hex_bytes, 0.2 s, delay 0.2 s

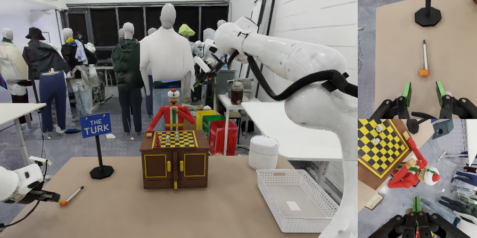R 77 193 1038, -58 76 31, -61 -65 46, 1. L -482 557 707, 14 73 66, 98 0 -21, 49. Camera 623, 0 33 94, 100 1 0

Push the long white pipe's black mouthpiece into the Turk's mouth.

800800800800800800FD07F480594E7EA7E77E8692
